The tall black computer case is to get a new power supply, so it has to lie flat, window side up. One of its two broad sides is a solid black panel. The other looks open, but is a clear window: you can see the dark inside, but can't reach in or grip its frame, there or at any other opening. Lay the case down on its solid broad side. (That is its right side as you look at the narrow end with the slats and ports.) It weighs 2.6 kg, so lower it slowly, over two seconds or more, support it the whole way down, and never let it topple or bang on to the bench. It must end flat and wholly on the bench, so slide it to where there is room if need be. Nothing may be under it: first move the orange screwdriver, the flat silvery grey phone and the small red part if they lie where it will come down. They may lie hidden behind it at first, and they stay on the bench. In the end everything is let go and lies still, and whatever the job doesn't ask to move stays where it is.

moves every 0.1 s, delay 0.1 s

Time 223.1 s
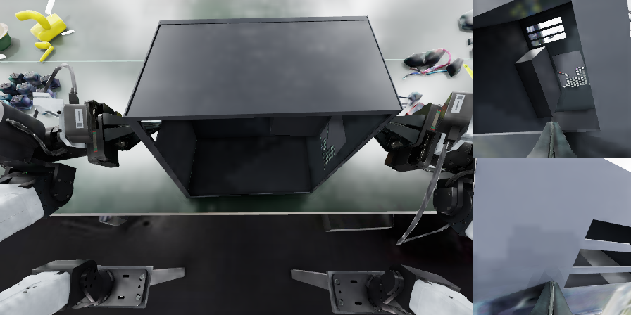C564 R556571302410496544543470585000 L471573300598497518518528406000

R493504491503494498500 L509497495503503500500
R494503493503495498500 L508496497503502500500
R495502495502497499500 L507493498504501500500
R497501496503498499500 L506491499505501500500
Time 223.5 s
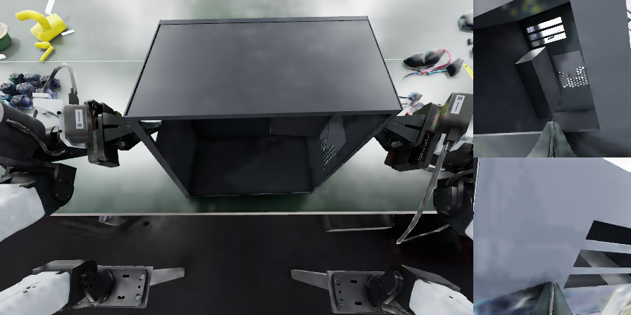C564 R556571302410496544543468585000 L471573300598497518518529406000

R497501496503498499500 L506491499505501500500
R496501496502498499500 L506491499505501500500
R496503496 L506491499505501500500
R496502496 L506491499505501500500
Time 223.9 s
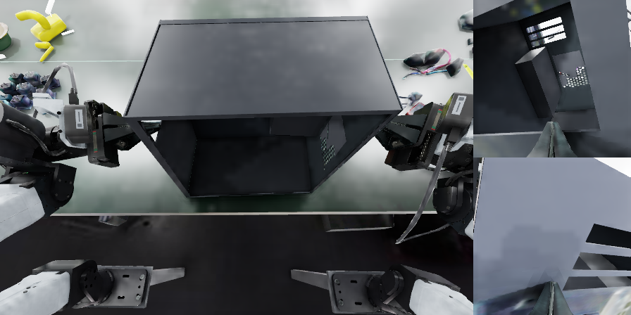C564 R556571302410496544543466584000 L471573300598497518518529406000

R496502496 L506491499505501500500
R496502496 L506491499505501500500
R496502496 L506491499505501500500
R497502496 L506491499505501500500
R497502496 L506491499505501500500
R497503496 L506491499505501500500
R497502496 L506491499505501500500
R497503496 L506491499505501500500
R497502496 L506491499505501500500
R497503496 L506491499505501500500
R490502487501490498500 L508494494506505500500
R483501478501483496500 L510496489507509501500
R479497474503482495500 L512491487508510502500
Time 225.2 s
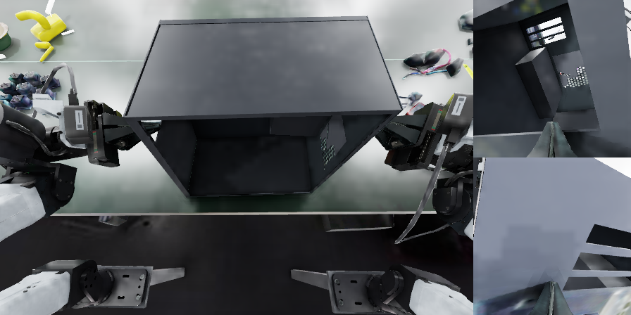C564 R556571302410495544543465583000 L471573300598496518518531407000

R475493468507481494500 L514486486510511502500
R476487468511481493500 L514480487514510501500
R476483468515481492500 L513475487516510501500
R476478467515480492500 L513472486514511501500
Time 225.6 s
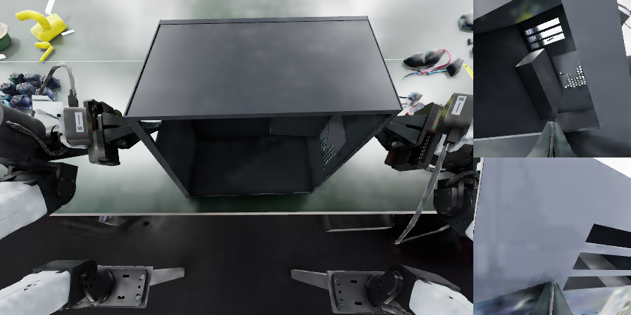C564 R556571302411496545544466583000 L471573300599496517517534408000

R475474465516480492500 L513467484513511502500
R475472465512480493500 L513465484509511502500
R476470466508480494500 L513464482508512502500
R476468465505480495500 L513462479509511501500
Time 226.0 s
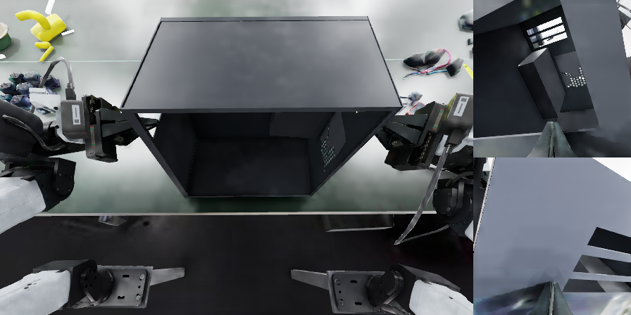C564 R556569301410495544543464583000 L470572302599497517517531406000

R476466466504480495500 L513460476507511501500
R477465466504480496500 L512459475506511501500
R477463468505481496500 L513458472507512501500
R478464469504482496500 L512458471508512501500
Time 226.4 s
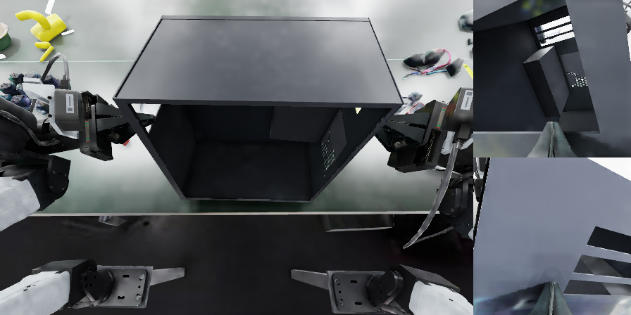C564 R554567299409495540540472587000 L469570303598497520520522405000

R479465470504483496500 L512458469508512501500
R480465471504485496500 L513459467508513502500
R480465473504486497500 L513460466508513502500
R481465476505487498500 L513460465510514502500
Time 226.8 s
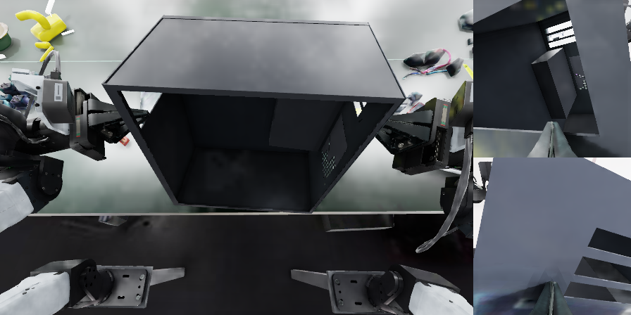C564 R552565297406496535535481592000 L468568303597496523524513404000

R482464477505488498500 L513460464510514503500
R483465479504488498500 L513461463509514503500
R484466479503489498500 L513461463510514503500
R484466481503490499500 L514461463511515503500
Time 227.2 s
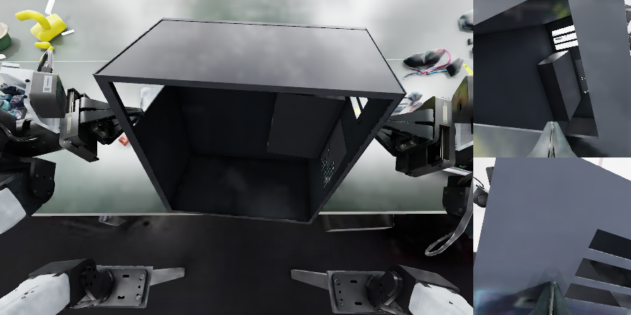C564 R551563295405497530530488594000 L466566302596496527527504404000

R485466482504492499500 L514461463510515503500
R486465483504492499500 L514461463511515503500
R487465483505492499500 L514460462511515504500
R487464484506493499500 L515460462512515504500
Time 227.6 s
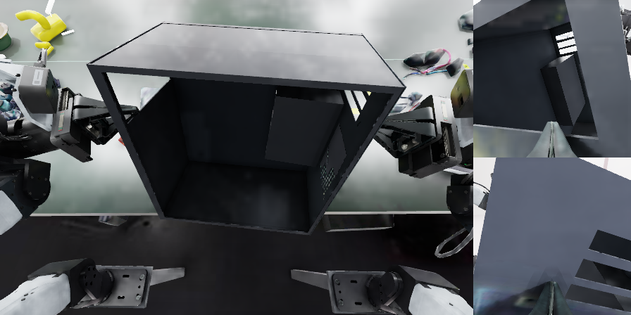C564 R549562293404498527527496596000 L465564302596496528528497404000

R488464485507494499500 L515459462513515504500
R489463487508495499500 L516458463515515505500
R489462488510496499500 L517457462516516505500
R490463489512497499500 L518457462519516506500
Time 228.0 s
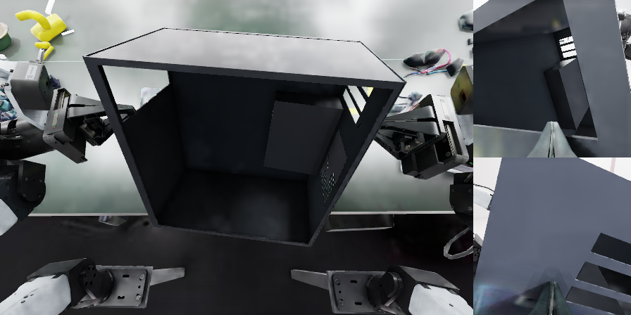C564 R548561291403499523523502597000 L464564301595496530529490405000

R491464491513498500500 L518458462521516506500
R492467492513499500500 L518460462522516506500
R492470493512499500500 L518462462523517506500
R492476495509499500500 L518465463522517506500
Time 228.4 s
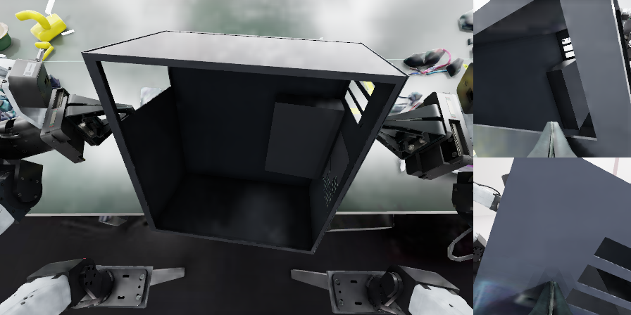C564 R548559290402499522522499598000 L464563301595497530530488405000

R492480496510499500500 L519470463520517506500
R493483496509500501500 L519476464516517505500
R492485497509500501500 L519480464514518505500
R492490497505500501500 L519485464510518505500
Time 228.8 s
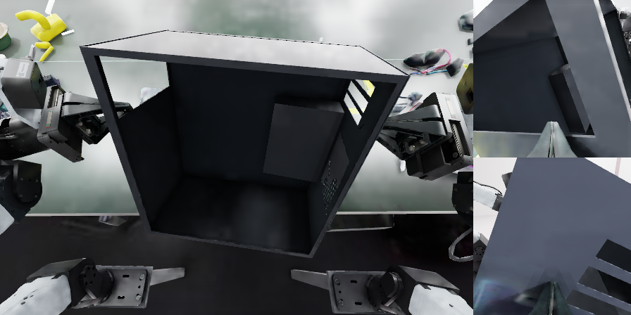C564 R548559290402499521521499598000 L463561301595495530530495405000

R492495497501500502500 L519492465505518505500
R493498497499500502500 L520495465503518505500
R493498497500500502500 L519494464505518504500
R494501498498501502500 L518497464505518504500
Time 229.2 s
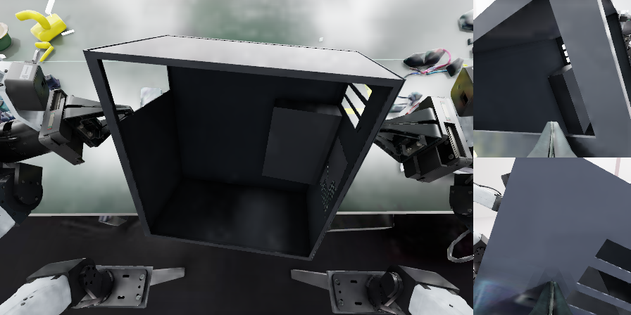C564 R548561290402499521521503598000 L463563301595496531531489405000

R495506501495501502500 L518501465502518504500
R497507504494501502500 L516503467500518504500
R499509506494501502500 L515504469500518504500
R500509509494502502500 L515506470501519503500
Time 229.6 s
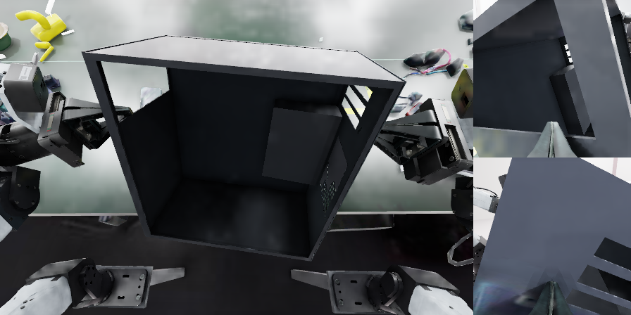C564 R548561289403499523523505597000 L463563300594496533533488406000

R502509511493502502500 L514505472501518503500
R503508513494503502500 L513506474500517503500
R505507515494503502500 L512506476499517503500
R505506515494504502500 L511506476499516503500
